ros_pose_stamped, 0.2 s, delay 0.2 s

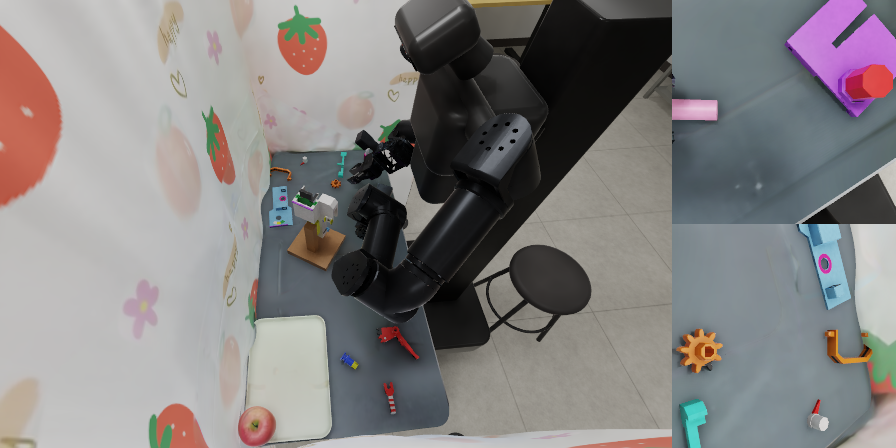R 182 -216 93, 66 -24 -71, -34 -94 0, 37. L 154 41 62, -13 -23 -97, -86 50 0, 26. Camera 323 575 956, -5 -56 -83, -100 10 0
right_pose: {position: {x: 0.1822, y: -0.2160, z: 0.0932}, orientation: {x: 0.911, y: -0.162, z: 0.373, w: 0.065}}
right_gripper: {position: 0.0367}
left_pose: {position: {x: 0.1544, y: 0.0406, z: 0.0620}, orientation: {x: 0.494, y: -0.860, z: 0.066, w: 0.115}}
left_gripper: {position: 0.0256}

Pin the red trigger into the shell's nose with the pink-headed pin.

right_pose: {position: {x: 0.1889, y: -0.2026, z: 0.0959}, orientation: {x: 0.920, y: -0.131, z: 0.365, w: 0.060}}
left_pose: {position: {x: 0.1573, y: 0.0534, z: 0.0659}, orientation: {x: 0.521, y: -0.843, z: 0.061, w: 0.117}}
left_gripper: {position: 0.0254}
